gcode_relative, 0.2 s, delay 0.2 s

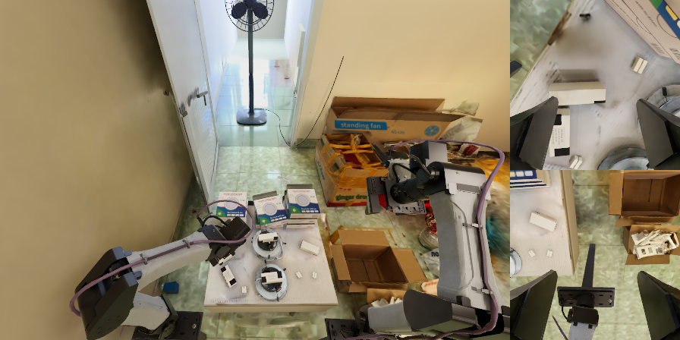R 273 -351 312, 45 1 -89, 1 -100 -1, 87. L 240 145 72, 51 18 -84, 61 -77 20, 87. Camera -77 23 837, 69 3 -72, 4 -100 0

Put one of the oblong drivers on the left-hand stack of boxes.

T2 G91 G1 X-1.6 Y1.1 Z-0.2 A0.0 B-0.3 C-0.6 S87.0
